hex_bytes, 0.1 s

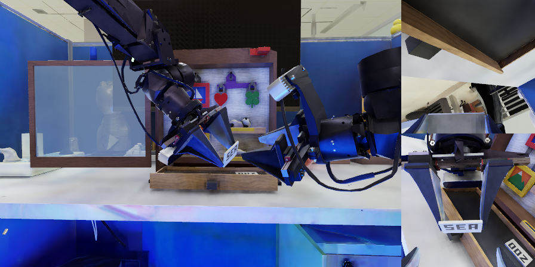R 87 34 395, -77 14 63, 55 -37 75, 60. L 41 50 437, 68 72 -14, 55 -38 74, 45. Camera 124, 0 3 100, 100 0 0

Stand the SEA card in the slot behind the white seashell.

7FC7FD85580080080051F800800800800800800FFF
